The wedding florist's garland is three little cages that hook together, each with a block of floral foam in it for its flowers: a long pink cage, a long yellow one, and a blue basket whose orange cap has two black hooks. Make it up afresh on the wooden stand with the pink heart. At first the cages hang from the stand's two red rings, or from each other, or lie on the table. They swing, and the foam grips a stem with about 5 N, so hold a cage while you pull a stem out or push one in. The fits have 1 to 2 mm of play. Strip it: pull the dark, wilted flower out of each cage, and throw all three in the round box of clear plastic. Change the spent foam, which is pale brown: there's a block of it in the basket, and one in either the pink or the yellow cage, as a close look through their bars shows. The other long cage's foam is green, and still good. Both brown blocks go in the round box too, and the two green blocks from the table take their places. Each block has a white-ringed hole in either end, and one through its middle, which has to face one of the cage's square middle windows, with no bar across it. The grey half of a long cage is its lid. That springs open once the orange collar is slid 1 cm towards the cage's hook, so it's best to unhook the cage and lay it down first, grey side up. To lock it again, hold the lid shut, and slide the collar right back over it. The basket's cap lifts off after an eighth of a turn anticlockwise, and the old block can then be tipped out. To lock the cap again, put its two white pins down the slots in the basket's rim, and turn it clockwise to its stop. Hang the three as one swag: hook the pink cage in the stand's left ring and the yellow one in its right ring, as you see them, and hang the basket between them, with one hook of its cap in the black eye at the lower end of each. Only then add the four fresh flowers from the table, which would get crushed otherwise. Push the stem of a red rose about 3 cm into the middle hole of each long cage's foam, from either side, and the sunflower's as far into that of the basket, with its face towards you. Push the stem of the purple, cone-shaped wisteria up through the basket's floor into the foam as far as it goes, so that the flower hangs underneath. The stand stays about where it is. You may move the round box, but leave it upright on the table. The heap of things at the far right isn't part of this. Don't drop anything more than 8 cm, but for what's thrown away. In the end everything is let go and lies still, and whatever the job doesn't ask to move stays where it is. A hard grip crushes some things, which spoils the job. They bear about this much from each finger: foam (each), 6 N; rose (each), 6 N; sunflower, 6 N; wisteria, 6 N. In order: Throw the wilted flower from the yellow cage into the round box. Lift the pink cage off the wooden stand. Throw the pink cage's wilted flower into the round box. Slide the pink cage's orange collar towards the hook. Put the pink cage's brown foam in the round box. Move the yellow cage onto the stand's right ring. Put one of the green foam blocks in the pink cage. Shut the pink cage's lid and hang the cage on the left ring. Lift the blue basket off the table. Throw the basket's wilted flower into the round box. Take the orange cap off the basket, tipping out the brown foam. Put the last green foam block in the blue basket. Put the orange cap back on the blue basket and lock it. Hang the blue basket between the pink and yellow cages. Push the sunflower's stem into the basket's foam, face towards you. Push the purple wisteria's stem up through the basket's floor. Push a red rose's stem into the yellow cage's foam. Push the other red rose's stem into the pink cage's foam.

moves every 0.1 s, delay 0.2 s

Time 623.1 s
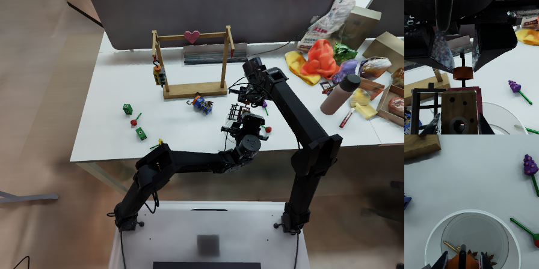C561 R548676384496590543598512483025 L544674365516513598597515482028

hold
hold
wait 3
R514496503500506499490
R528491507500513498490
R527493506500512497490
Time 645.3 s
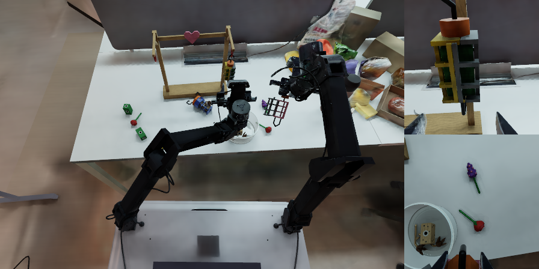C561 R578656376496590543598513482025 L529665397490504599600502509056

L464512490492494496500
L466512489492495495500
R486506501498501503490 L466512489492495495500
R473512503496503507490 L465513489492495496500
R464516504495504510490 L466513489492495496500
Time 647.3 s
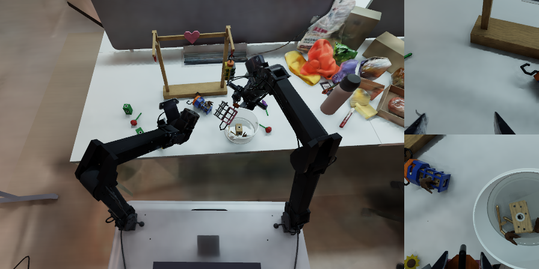C561 R537676379468590529583541463025 L467691375467555577590495542053

R501498500 L467516487492496498500
R501498499 L467515487492496498500
L466514488491495498500
L469513489491496498500
L479510491494498499500
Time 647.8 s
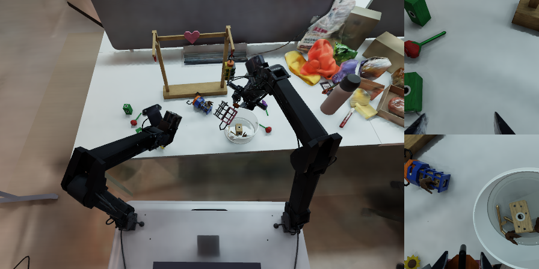C561 R537675379468590529583541462025 L451698369465566566586496550053

L483508492495498499500
L484507493495498499500
L483507493495498499500
L486506494496499500500
L489505495497500500500
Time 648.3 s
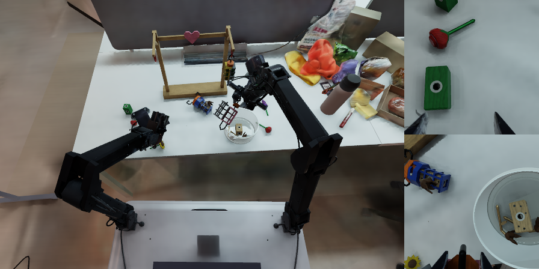C561 R537675379468590529583541462025 L441702366464573558583497556053

L491504496497500500500
L492503496
L492503496498499500500
L492503497
L493503497498499500500
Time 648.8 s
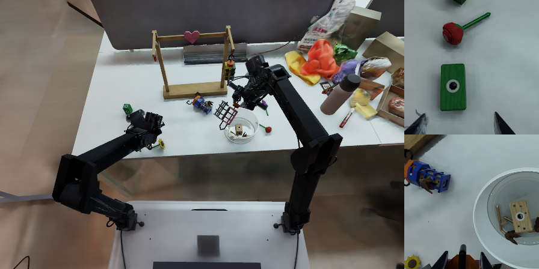C561 R537675379468590529583541462025 L437704364464576554582498557053

L495502497
L498500498
L498500498
L498500498
hold
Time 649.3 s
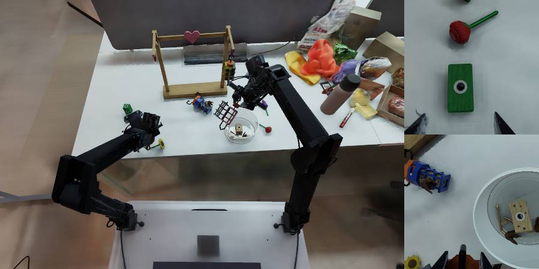C561 R537675379468590529583541462025 L435705363464577553582498558053

hold
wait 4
L493512507499500501495
L487523515499500501495
L490520514500500501495
L495514513501501500495
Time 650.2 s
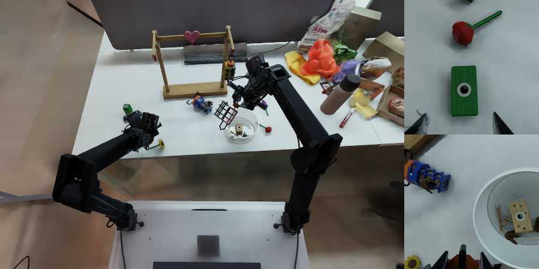C561 R537675379468590529583541462025 L433707364463577552581500558050

L495513514501501500495
L496511510501501500495
L499504505501501500495
L501500503501500499495
L501501502500500499495
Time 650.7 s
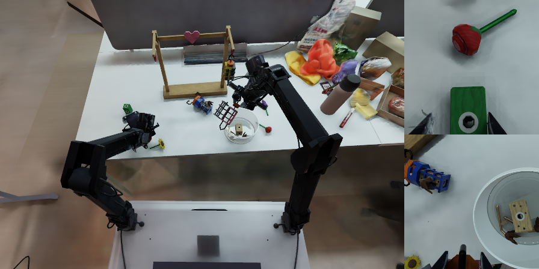C561 R537675379468590529583541462025 L429714368462577551581501558042

L501501501500500500495
L501500501500500500495
L500500501501500500495
L500500501501500500495
L500500501500500500495
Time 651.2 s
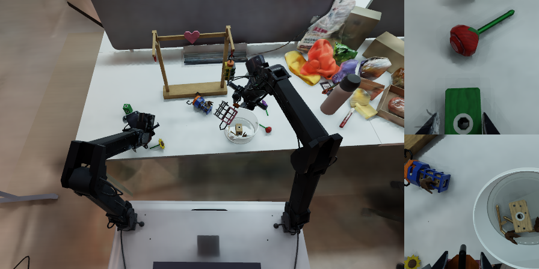C561 R537675379468590529583541462025 L429715369463577551582501558034

L500500500500500500495
L500500499500500500495
hold
hold
hold
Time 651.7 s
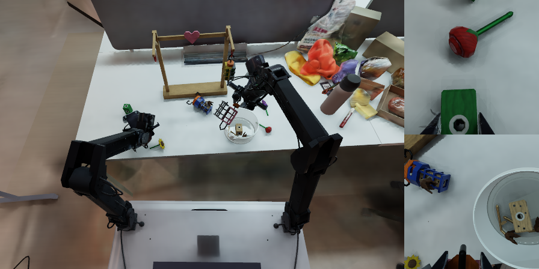C561 R537675379468590529583541462025 L429715369463577552582501558028

L500500500500500500509
hold
L500489500
L500477500
L500469500
L500469500
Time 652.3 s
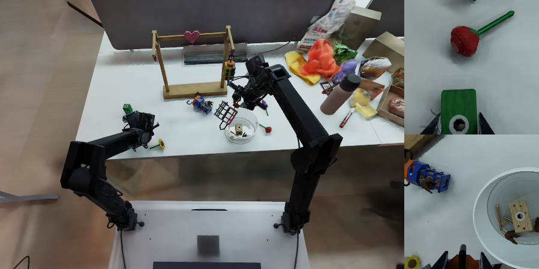C561 R537675379468590529583541462025 L429713369463577551582501558028

L500482499
L500493499
hold
L501498501
L501498502
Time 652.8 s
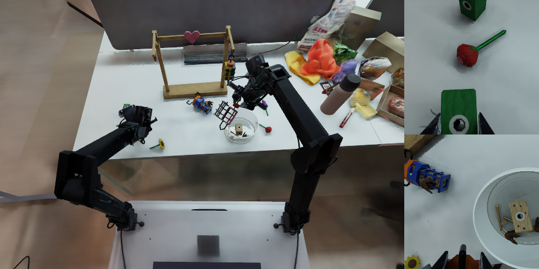C561 R537675379468590529583541462025 L429704369463577551582501558028

L501498502
L501498502
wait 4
L513495496502503503500
L527490493504507507500
L533488491506509508500
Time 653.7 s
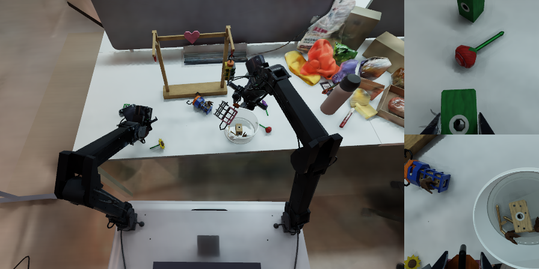C561 R537675379468590529583541462025 L430703369463577552582501557028

L530488489506507508500
L529487487507507508500
L530487486507507508500
L517492491505504506500
L517492490505504506500
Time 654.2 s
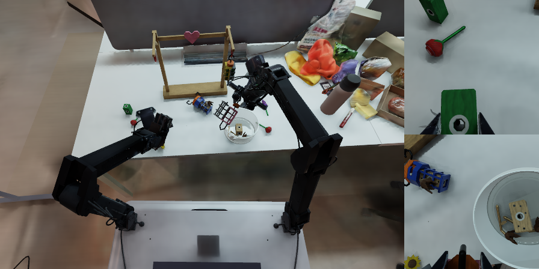C561 R537675379468590529583541462025 L446698365463567564590508544028

L522490486505505507500
L530487483506507507500
L517491489504504505500
L517490489505504505500
L522488486506505507500
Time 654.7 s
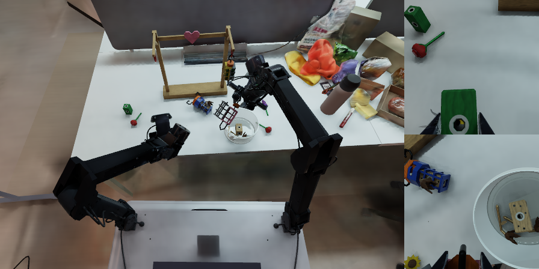C561 R537675379468590529583541462025 L459694359465559573593515533028

L529486482507507508500
L517491489505503506500
L517492489504503506500
L522490487505505507500
L529487483506508509500
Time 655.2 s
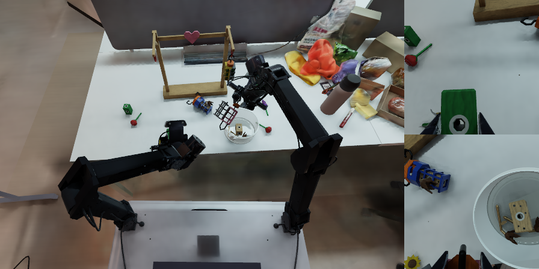C561 R537675379468590529583541462025 L470689353468550581594521525028

L517491489505504506500
L517491490505504506500
L524489489506506508500
L531486486507508509500
L517490492505504507500
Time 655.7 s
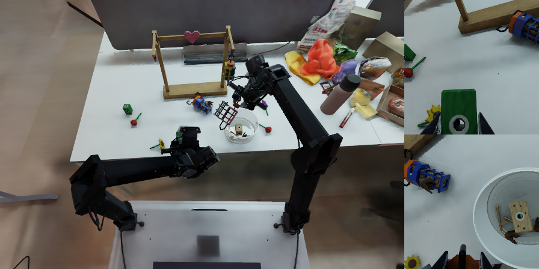C561 R537675379468590529583541462025 L481685348471542586594528518028

L517490495505504507500
L524488495507507509500
L531486493508508509500
L533484497508508509500
L533483500508509510500
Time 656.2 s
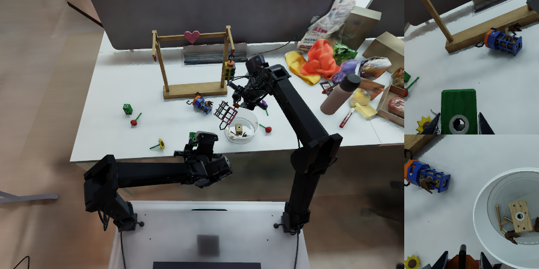C561 R537675379468590529583541462025 L496680343480531593592537508028

L532484502507508510500
L532484506507508510500
L533485511507509510500
L533483512508509509500
L532485517507509509500
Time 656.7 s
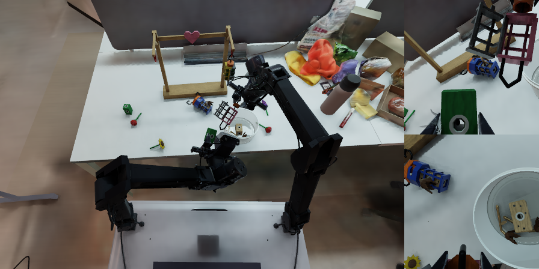C561 R537675379468590529583541462025 L510674344489521597587549499028

L531486521506509509500
L531486522506510508500
L521488515504507504500
L517492515503506503500
L516495515503506503500
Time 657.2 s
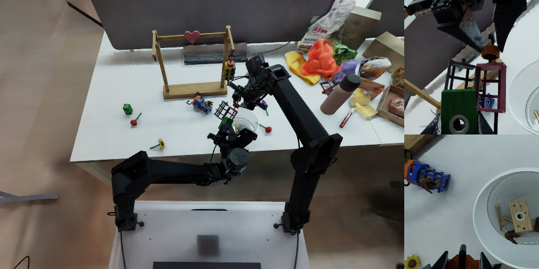C561 R537675379468590529583541462025 L525669352500510599579561494028

L516497516503506503500
L513496514503505502500
L510496510502504501500
L507499506501504500500
L504503505
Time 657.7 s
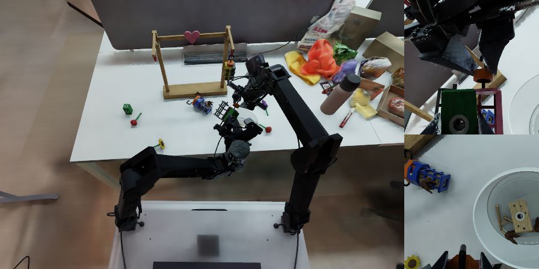C561 R537675379468590529583541462025 L531667360505506600574567492028

L502505506
L502505506
L502505505
L502506505
L502504503
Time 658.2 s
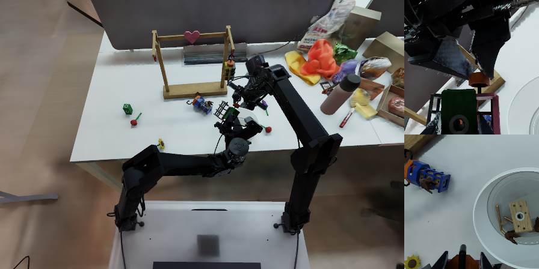C561 R537675379468590529583541462025 L531669362506506600574567491028

L502501502
L503499500
L503499500
L503499500
L503499500
hold
